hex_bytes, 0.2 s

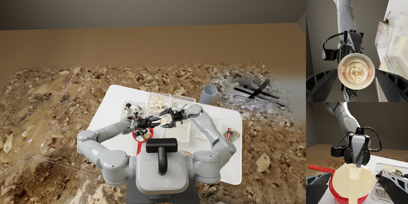R 33 1097 483, -97 17 -18, -18 0 98, 79. L 27 1097 482, 99 -4 14, 5 100 -7, 58. Camera 1302, -2 86 50, 100 2 0

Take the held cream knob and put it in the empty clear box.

7FD8067F68078047FF1CA800800800800800800669
